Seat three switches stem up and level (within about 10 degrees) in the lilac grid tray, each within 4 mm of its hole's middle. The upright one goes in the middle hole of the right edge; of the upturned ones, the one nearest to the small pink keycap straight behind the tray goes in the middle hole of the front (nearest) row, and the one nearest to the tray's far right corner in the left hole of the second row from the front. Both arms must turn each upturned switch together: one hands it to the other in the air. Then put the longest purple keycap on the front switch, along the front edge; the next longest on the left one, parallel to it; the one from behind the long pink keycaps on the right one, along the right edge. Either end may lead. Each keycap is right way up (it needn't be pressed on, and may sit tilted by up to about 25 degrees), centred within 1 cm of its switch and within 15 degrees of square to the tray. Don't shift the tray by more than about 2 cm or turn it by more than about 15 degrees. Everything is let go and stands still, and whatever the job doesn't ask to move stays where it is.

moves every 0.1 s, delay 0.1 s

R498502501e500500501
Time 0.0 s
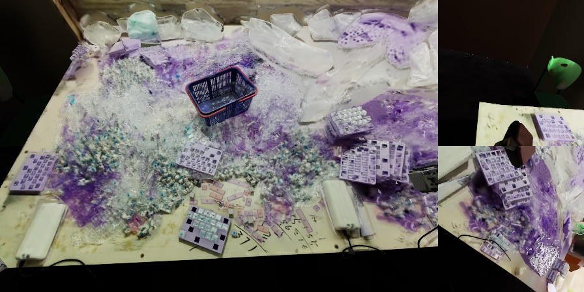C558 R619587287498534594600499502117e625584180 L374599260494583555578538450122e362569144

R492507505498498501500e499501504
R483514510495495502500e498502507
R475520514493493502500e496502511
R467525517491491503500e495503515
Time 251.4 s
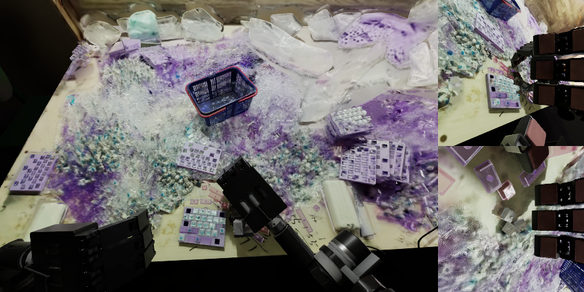C558 R515652300420557518515490598032e594584198 L460618254574542448434535434031e375585192

hold
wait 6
R500502500499500501486
R500503500498500502486
hold
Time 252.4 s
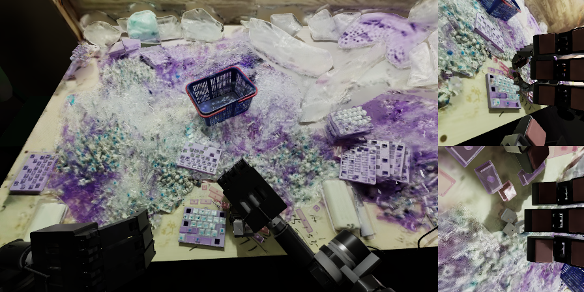C558 R515652300419556517515491599018e594584198 L460618254574542448434535434031e375585192

hold
hold
hold
R500498500
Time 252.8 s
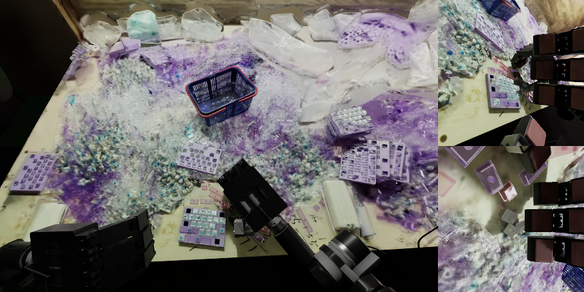C558 R515652300419556517515492599018e595584198 L460618254574542448434535434031e375585192

R500496500
R500489500
R500482500
R500489500
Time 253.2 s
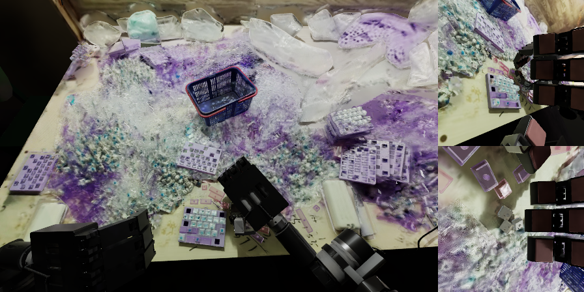C558 R515649300419556517515492599018e596584196 L460618254574542448434535434031e375585192

R500498500
hold
hold
hold
R500500499500500500529
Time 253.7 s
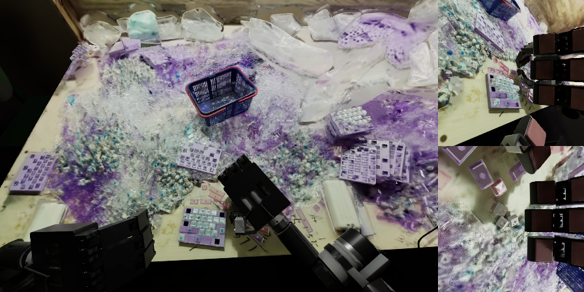C558 R515647300419556517515492599018e597584194 L460618254574542448434535434031e375585192

R500500498501500501529
R500500497501500501507
R500500497
R500499497
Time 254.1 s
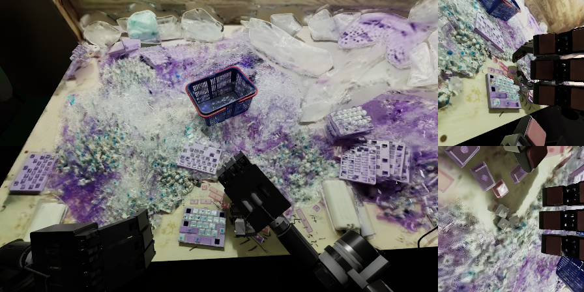C558 R515647299418555517515491599046e596584194 L460618254574542448434535434031e375585192

R500500498501500501500
R499500498
R499500499
hold
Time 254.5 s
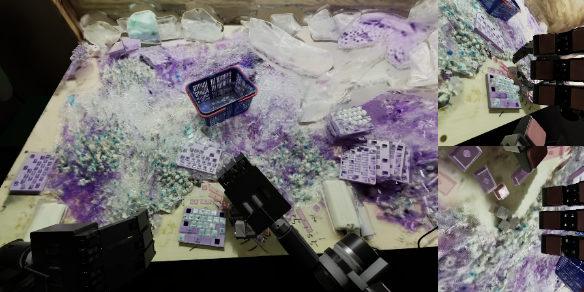C558 R515647298418554518515490598046e596584194 L460618254574542448434535434031e375585192

R500501500501500500486
R500502500500500500486
R500502500
R500502500
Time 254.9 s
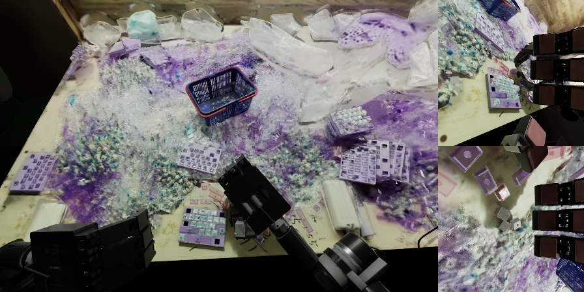C558 R515647298418554517515491598032e596584194 L460618254574542448434535434031e375585192

R500503500
hold
hold
hold
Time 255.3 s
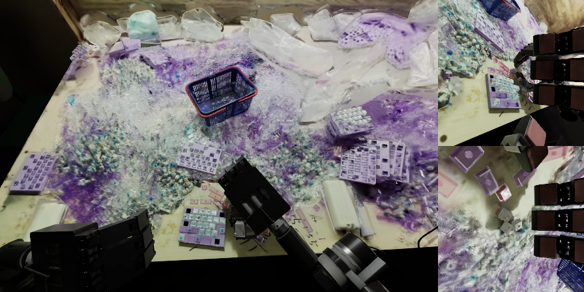C558 R515648298418554517515491598032e596584194 L460618254574542448434535434031e375585192

hold
hold
R500501500
R500502500
R500502500
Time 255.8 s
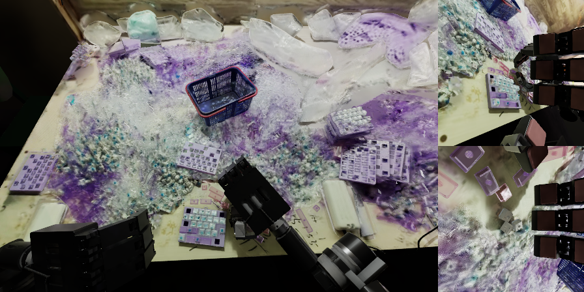C558 R515649298418554518515491598032e596584195 L460618254574542448434535434031e375585192

R500502500
R500502500
R500502500
R500503500
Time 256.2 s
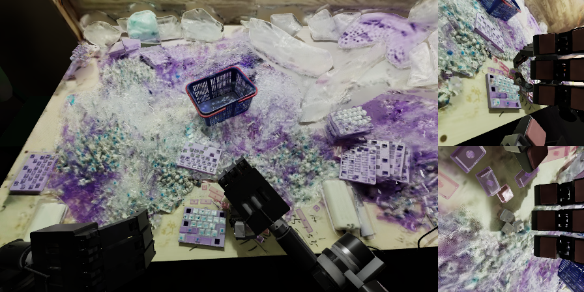C558 R515649298418554518515491598032e595584195 L460618254574542448434535434031e375585192

R500503500
R500502500
R500502500
R500503500
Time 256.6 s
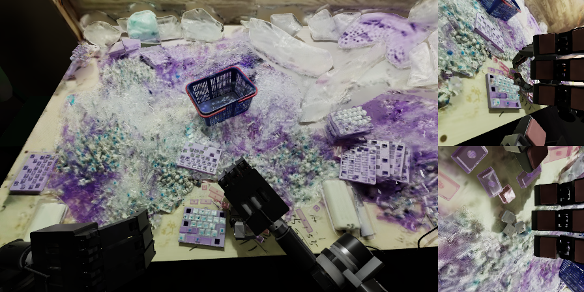C558 R515650298418554518515491598032e595584196 L460618254574542448434535434031e375585192

R500503500
R500502500
R500502500
hold
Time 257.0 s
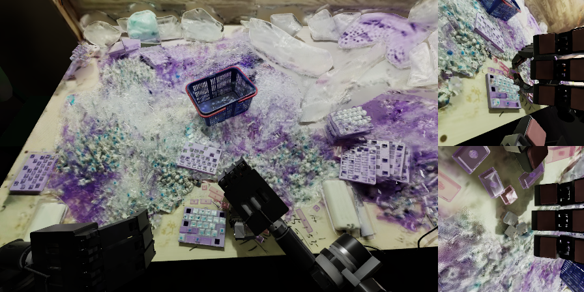C558 R515651298418554518515491598032e595584197 L460618254574542448434535434031e375585192

R500501502
R500500502
R500500502
R500500502
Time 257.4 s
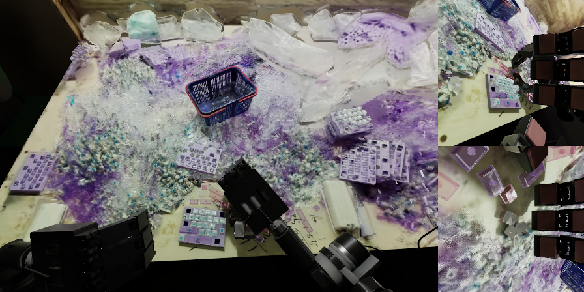C558 R515652299418554518515490598032e594584198 L460618254574542448434535434031e375585192

R500500502
R500500502
R500500503
R500500503
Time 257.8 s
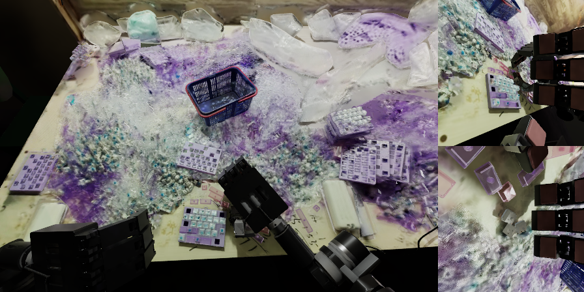C558 R515652300418554518515490598032e594584199 L460618254574542448434535434031e375585192

R500500502501499500500
R500501502
R500501502
R500500502500499500500
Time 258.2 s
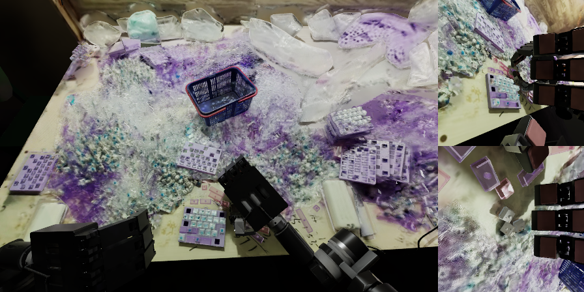C558 R515652301418554517514490598032e594584200 L460618254574542448434535434031e375585192

R500500502
R500501502500499500500
R500501502
R500500503500499499500
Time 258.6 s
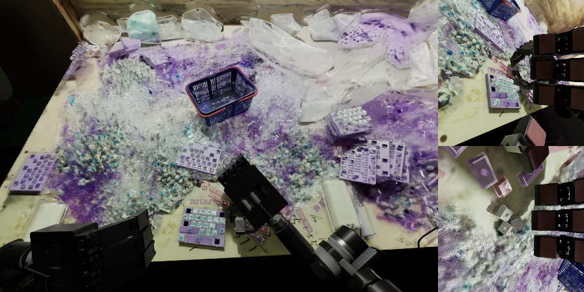C558 R514652302417554516513490599032e595584202 L460618254574542448434535434031e375585192

hold
R500500502
R500501502500499500500
R500501502
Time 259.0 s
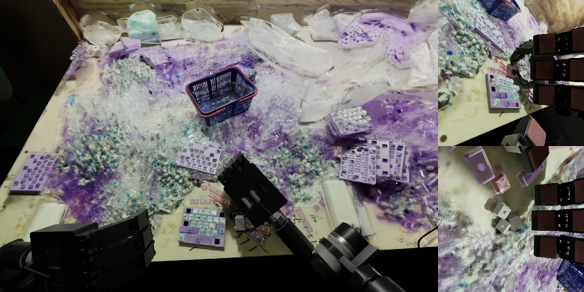C558 R514652303417554515512490599032e595584203 L460618254574542448434535434031e375585192

R501501502500499500500
R500501502
R500501502500499500500
R500501501
